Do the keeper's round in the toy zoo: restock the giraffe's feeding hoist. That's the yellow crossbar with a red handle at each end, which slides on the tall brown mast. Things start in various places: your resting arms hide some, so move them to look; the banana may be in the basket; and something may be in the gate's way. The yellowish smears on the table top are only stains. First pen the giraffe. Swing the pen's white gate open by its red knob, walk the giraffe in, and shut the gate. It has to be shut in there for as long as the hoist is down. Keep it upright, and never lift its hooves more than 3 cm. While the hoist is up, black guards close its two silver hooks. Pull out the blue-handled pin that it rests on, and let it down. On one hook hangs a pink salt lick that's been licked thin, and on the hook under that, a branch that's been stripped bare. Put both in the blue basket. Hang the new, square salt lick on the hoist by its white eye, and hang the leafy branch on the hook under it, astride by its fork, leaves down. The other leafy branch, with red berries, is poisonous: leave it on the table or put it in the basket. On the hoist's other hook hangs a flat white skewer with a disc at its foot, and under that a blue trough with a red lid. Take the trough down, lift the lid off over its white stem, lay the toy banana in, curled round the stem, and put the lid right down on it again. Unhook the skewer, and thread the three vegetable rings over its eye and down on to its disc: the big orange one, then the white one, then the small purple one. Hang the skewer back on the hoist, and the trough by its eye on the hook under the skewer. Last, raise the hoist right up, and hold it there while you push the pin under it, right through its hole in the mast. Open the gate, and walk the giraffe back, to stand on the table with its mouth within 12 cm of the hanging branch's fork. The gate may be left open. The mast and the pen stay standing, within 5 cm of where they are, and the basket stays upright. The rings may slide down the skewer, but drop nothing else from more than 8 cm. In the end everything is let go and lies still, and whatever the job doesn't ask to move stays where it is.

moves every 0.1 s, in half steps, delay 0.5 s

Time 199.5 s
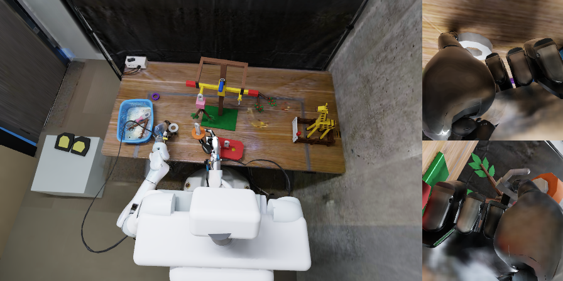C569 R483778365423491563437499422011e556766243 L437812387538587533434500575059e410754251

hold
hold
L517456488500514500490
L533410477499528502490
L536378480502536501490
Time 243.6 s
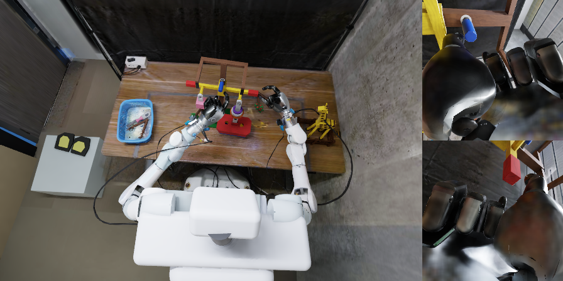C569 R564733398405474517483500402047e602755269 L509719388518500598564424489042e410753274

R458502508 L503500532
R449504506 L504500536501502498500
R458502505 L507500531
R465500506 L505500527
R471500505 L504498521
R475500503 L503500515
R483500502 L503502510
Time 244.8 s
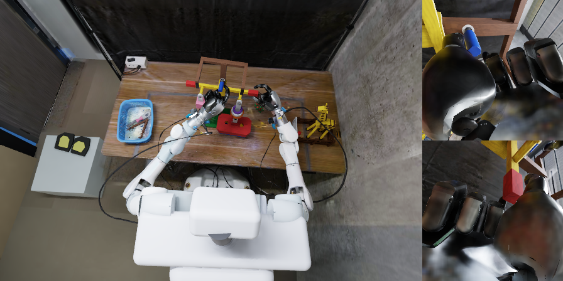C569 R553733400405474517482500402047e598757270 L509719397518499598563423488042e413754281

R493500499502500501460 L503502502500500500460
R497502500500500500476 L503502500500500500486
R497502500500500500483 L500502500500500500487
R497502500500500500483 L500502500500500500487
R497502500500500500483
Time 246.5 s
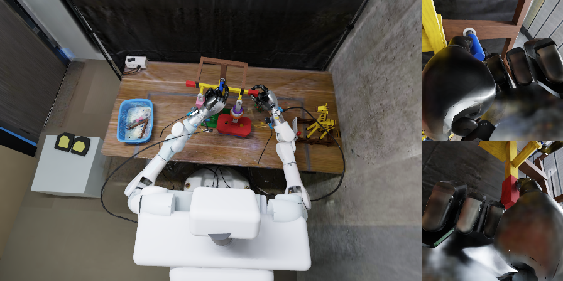C569 R549733401405473517482500402020e597758271 L510719400518499598563423488017e414754282

hold
L498500486
L496500469
L493500454
L491502447
L489502443
L489500443
L489498443
L487498442
R498488499 L490496464
R498474499 L495498486
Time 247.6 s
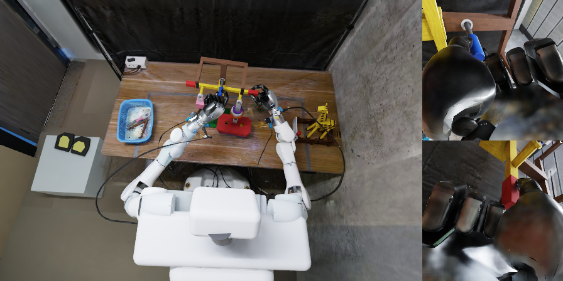C569 R549733401405473517482500402020e597758271 L509719392518499598563423487017e411753276

R500446497 L496496499
R502420494 L497494500
R505400494506500502490 L497494500
R506392492506500502490 L497492500
R507420491508500503490 L497492500
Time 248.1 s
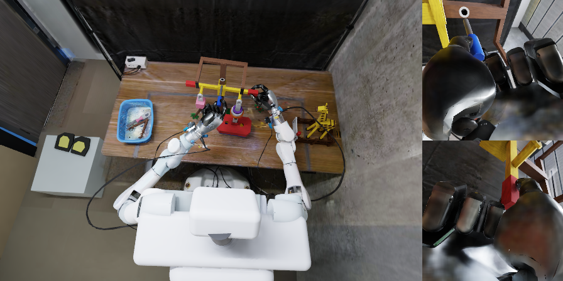C569 R549733401405474518482499402020e597757271 L507720380519499598563423488017e406751267

R509422492509500502490 L497492500
R505422494509500502490 L497494500
R506416492509500502490 L497494500
R508424493508500503490 L497494500
R508430493508500503490 L497494500
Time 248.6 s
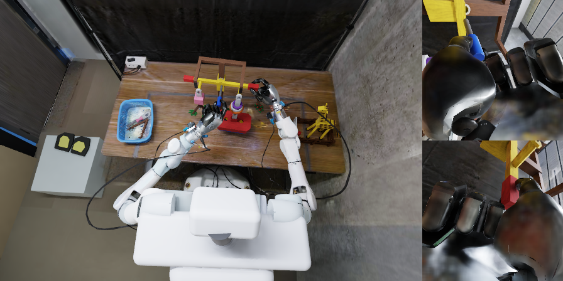C569 R548721402405476518482496402020e602755270 L507720380519500598563423488017e406751267

R506438492509500502490 L497494500
R506444492509500502490 L497496500
R506448492508500503490 L497496500
R506450492508500503490
R506460492508500503490 L501498506
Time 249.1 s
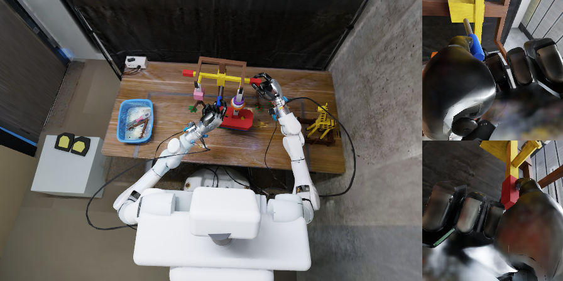C569 R548711402405476518482496402020e604753271 L507720380519499598563423488017e406751267

R506468492506500502490 L504496511497498500490
R506472492506500502490 L505498514
R506472492506500502490 L506498505
R506474492506500502490 L504498501
R506474492506500502490
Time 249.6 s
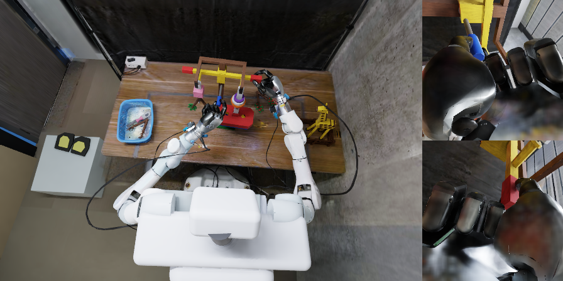C569 R548706402405475518482497402020e606752272 L507720380518499598563423488017e406751267

R506474492506500502490
R506474492506500502490
R506474492506500502490
R503478492506500502490
R501484496
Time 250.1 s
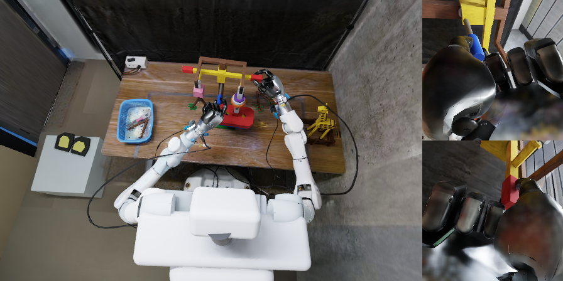C569 R548705402405475518482497402020e606752272 L507719382517500598563423489017e406752269

R501490498
R501492498
R501492498
R501492498
R501492498
R501492498
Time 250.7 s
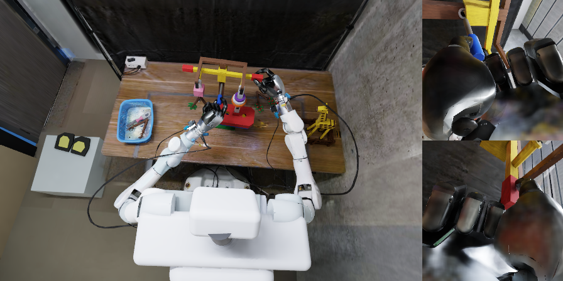C569 R549703401405475518482499402020e606752272 L507719382518500598563423489017e406752269

R501492498
R501494498
R501496498
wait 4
L497500500
L494500501503504500490
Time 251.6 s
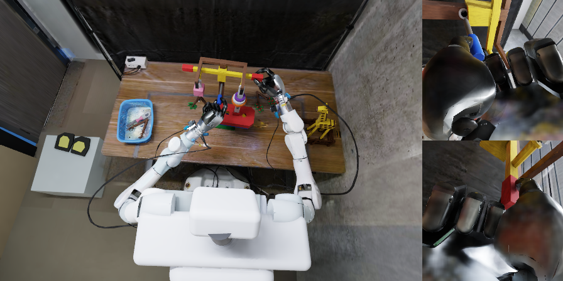C569 R549702401405474518482499402020e606752272 L507719382518500598563423489017e406752269

L493502502
L488500506503504500490
L494496511
L497496520
L501496521
L504498521
L503498512
L503498510
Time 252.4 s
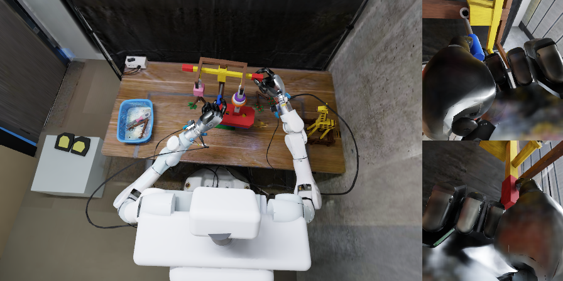C569 R549702401405474518482499402020e606752272 L507720382521499598562423486017e406751269

L503498510
L503498512
L503498512
L503498512
L503498512
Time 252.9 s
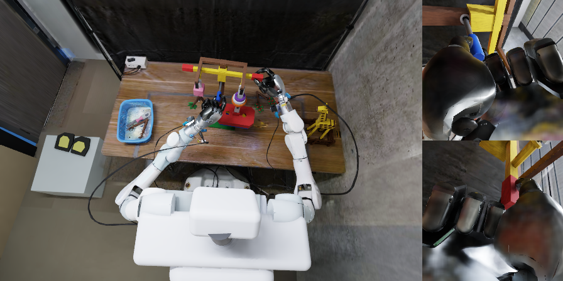C569 R549702401405474518482499402020e606752272 L507720387520499598562423486017e407751273

L502498507
hold
hold
hold
L503500512
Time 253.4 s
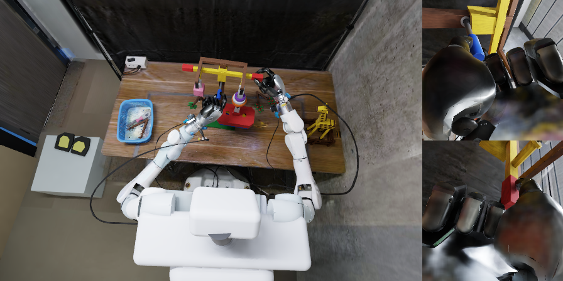C569 R549702401405474518482500402020e606752272 L507719390520499598562423486017e408752275

L505500527
L504500534
L505498532
L504498521
L502498517
L503500515
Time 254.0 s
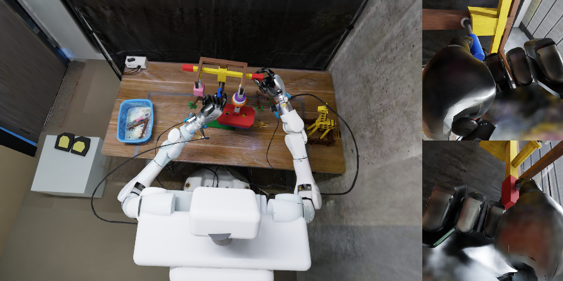C569 R549702401405474518482500402020e606752272 L508719392521499598562423486017e409752277

L504500518
L503500515
R500506500 L501500508
R500512500
R500514500
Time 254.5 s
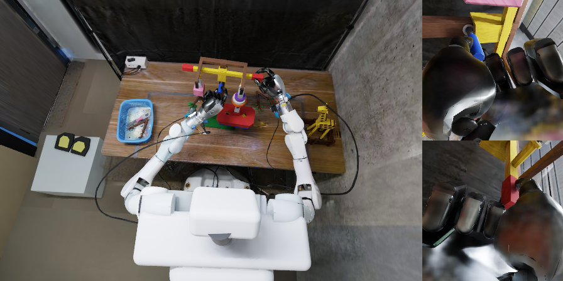C569 R549702401405474518482500402020e606752272 L509719398521499598562423486017e412752282

R499512502
R499508502
R499508502
R499508502
R499508502
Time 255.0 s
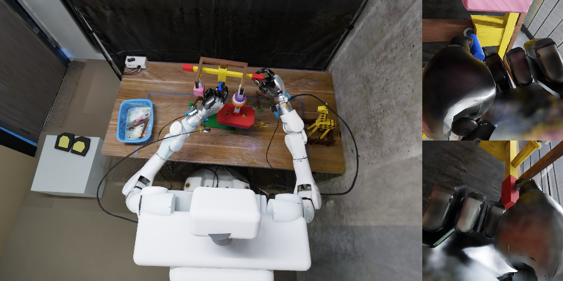C569 R549702401405474517482500402020e606752272 L509719400521499598562423486017e413753284

R499508502
R499508502
R499508502
R499506502
R499506502
R499506502
R499506502
R499506502
R499506502
R499504502
R499504502
R499504502
R499504502
R499504502
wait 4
R500502500498500499528 L500500500500500500526
R500502500498500499528 L500500500500500500526
R500502500500500500522 L500500500500500500518
R500496497502500501505
R500496497
R500496497
R500496497
